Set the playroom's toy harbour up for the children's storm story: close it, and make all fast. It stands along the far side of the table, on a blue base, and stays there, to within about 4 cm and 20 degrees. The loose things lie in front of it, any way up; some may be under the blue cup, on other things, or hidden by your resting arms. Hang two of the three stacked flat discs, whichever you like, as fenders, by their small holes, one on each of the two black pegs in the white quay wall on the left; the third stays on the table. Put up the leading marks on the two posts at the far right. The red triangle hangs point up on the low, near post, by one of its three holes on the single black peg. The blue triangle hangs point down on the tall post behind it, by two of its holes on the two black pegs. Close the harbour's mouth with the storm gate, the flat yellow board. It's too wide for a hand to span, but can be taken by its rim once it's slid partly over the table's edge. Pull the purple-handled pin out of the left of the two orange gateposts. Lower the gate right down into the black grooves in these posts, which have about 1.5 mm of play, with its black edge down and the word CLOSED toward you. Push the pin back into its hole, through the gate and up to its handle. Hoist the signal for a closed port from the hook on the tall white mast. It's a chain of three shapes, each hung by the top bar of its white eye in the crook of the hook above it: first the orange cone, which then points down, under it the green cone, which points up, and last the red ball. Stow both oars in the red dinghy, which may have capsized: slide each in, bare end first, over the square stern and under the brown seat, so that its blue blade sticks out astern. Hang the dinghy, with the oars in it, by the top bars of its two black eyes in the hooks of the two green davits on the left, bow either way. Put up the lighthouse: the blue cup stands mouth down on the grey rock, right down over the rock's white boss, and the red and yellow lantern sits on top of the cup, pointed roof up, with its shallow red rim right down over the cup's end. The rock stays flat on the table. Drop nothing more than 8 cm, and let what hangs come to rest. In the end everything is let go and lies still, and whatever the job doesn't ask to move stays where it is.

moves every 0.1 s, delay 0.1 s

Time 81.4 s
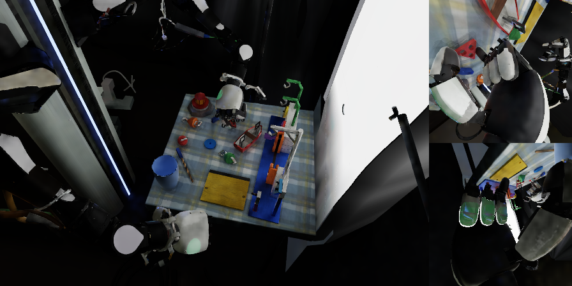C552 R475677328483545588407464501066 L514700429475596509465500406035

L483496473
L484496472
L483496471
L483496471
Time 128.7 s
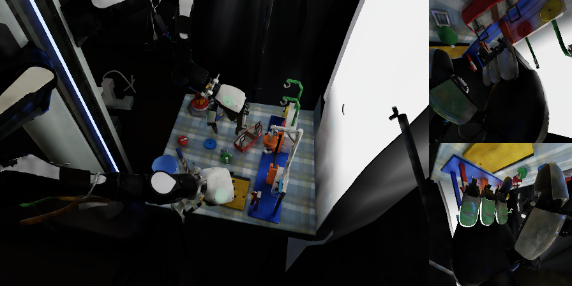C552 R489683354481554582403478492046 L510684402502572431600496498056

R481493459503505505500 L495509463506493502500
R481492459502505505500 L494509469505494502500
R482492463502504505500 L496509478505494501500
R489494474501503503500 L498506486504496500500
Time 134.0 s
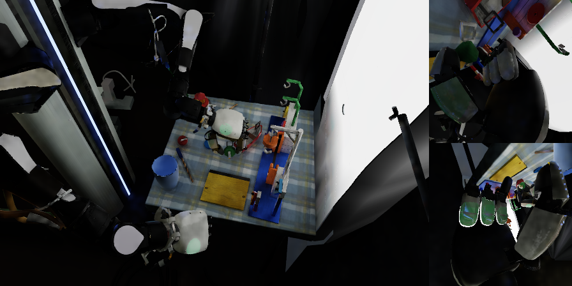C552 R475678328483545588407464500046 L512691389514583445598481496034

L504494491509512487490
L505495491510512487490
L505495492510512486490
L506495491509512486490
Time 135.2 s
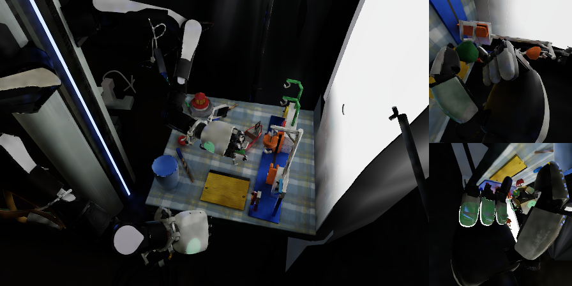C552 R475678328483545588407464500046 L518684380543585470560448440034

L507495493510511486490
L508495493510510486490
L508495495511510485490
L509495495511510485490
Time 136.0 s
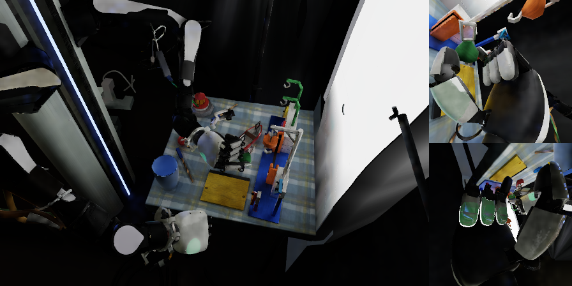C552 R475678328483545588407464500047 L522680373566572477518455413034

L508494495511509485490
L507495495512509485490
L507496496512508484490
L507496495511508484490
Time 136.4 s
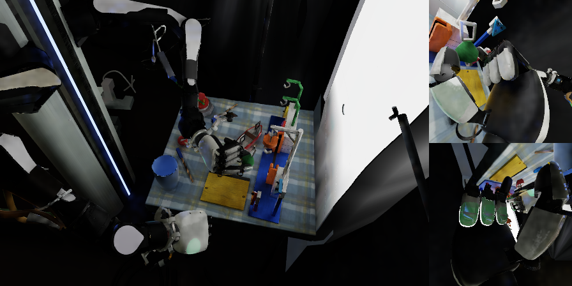C552 R475678328483545588407464500047 L524678370576561478498467406034

L507497495511508484490
L507497495511508484490
L507496496511507484490
L507495496510507484490
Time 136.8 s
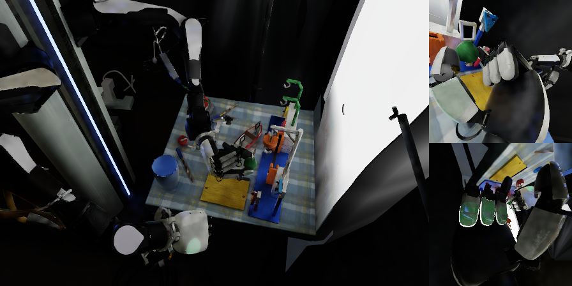C552 R475678328483545588407464500047 L525677367585546476482484403034

L507495497509506487490
L508495498508504488490
L511491498504502493490
L514487497
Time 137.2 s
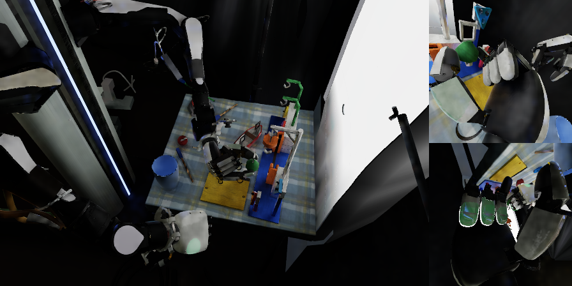C552 R475678328483545588407464500047 L527676366590535474472499404034

L511489499
L506493500
L502498501
hold
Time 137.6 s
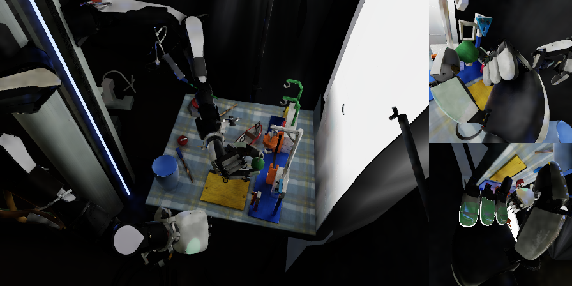C552 R475678328483545588407464500047 L530673365590534474472499404034

hold
L506500499
L511501498
L513500498
L512498497
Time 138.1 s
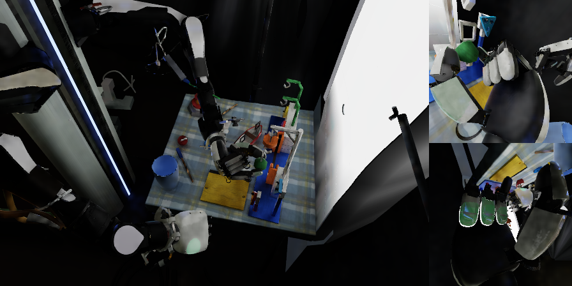C552 R475678328483545588407464500047 L533674366590535474473500404034

L510496495
L510495495
L509493496
L507491496
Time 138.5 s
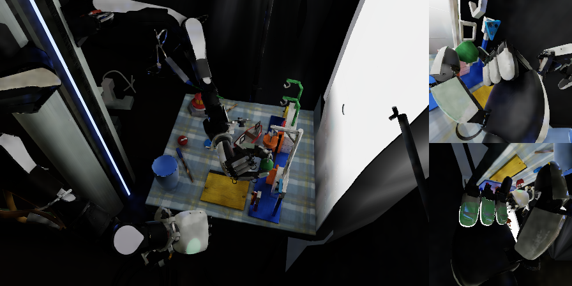C552 R475678328483545588407464500047 L537673365590535474473500404034

L506489497
L505489497
L503488498
L501487499
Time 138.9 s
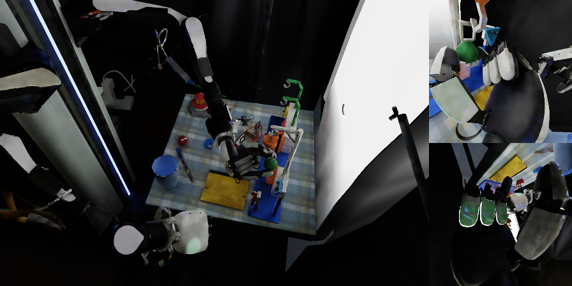C552 R475678328483545588407464500047 L539670363590534474472500404034

L501491501
L500495500
hold
hold
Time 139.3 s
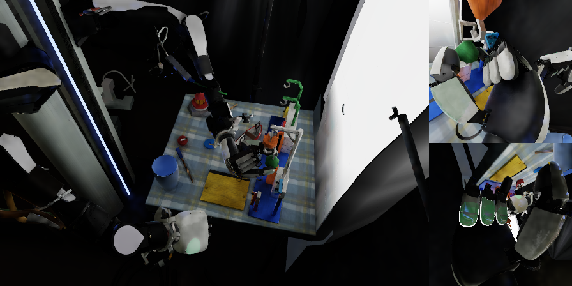C552 R475678328483545588407464500047 L539668363590534474472500404034

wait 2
L496498500
L493498501
L494498501
L495501502
L495502503
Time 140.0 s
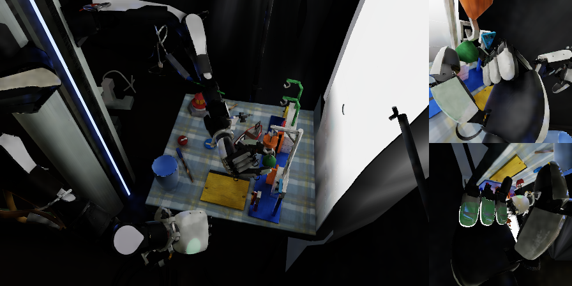C552 R475678328483545588407464500047 L537667363590533474472500404034

L495502502
L496505501
L497508501
L498508501
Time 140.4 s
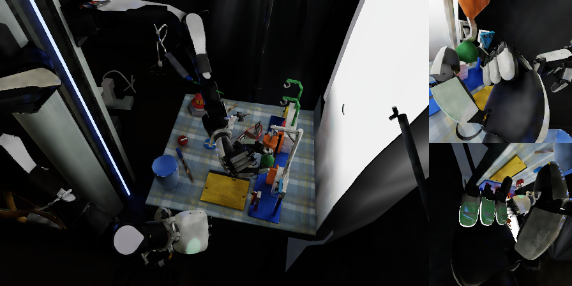C552 R475678328483545588407464500047 L535667364591533474472500404034

L499504500
hold
hold
hold
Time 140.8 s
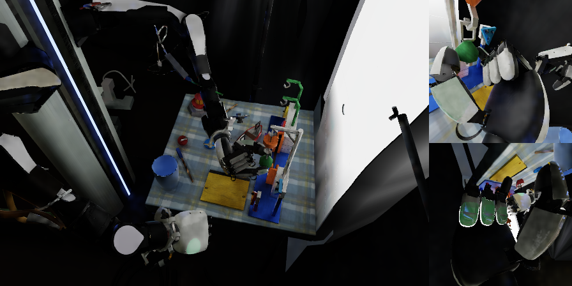C552 R475678328483545588407464500047 L535669365590534474472500404034

hold
L500500499500500500532
L500501500500500500532
L500500500500500500523
L500501500500500500514
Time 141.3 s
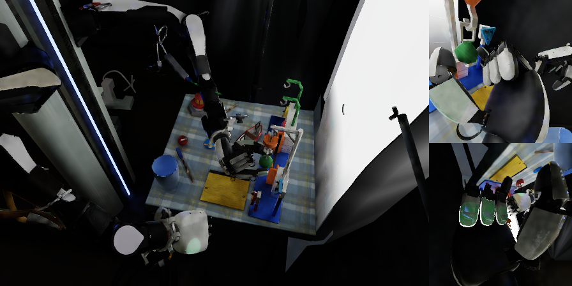C552 R475678328483545588407464500047 L535669364590534474472500404048

L500501500500500500509
L500501500500500500507
L500500500500500500506
L500500500500500500505
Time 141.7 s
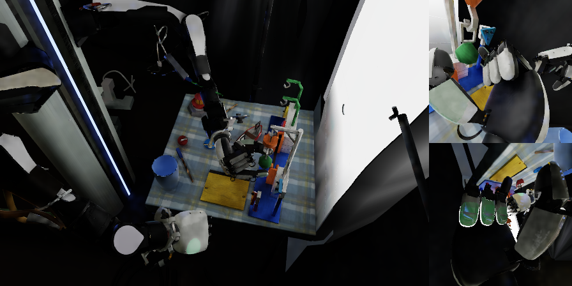C552 R475678328483545588407464500047 L535669364591533474472500404054

L500500500500500500505
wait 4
L488496503
L477492507
L469494511501504504500
L469498515503508506500
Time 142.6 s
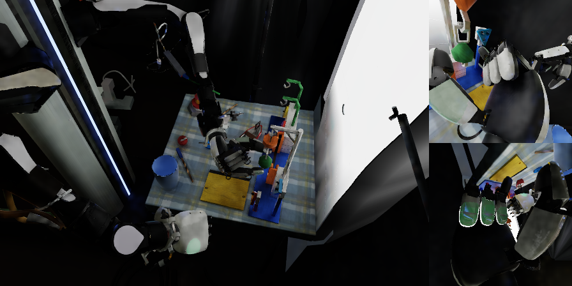C552 R475678328483545588407464500047 L528666365590533472470499404055

L471505523505510505500
L473507527506510504500
L475509527506510503500
L474508526506510503500
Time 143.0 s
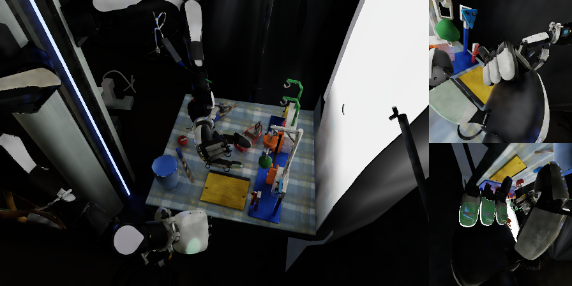C552 R475678328483545588407464500047 L517669371583542463459502409055

L473508526506510504500
L473508527506510504500
L484504518503506501500
L484505518504506501496
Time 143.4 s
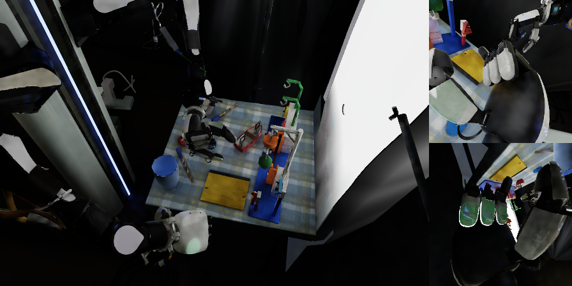C552 R475678328483545588407464500047 L506673380574550455445506417055

L478509521505509504500
L472508524505511504500
L473509526506510504500
L474509526507510505500
